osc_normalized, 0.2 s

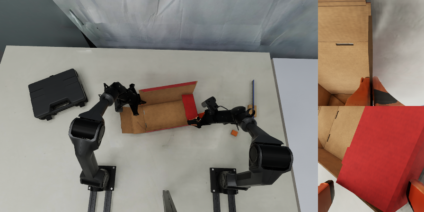R 282 -156 81, 9 69 -72, 50 -65 -57, 87. L 371 110 65, 10 -58 -81, 98 19 -1, 2. Camera 60 22 971, 31 0 -95, 2 -100 0

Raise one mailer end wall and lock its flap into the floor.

[0.024, 0.011, 0.000, 0.026, 0.043, -0.172, -0.63, 0.000, 0.000, 0.002, 0.000, 0.000, 0.000, 1.00]
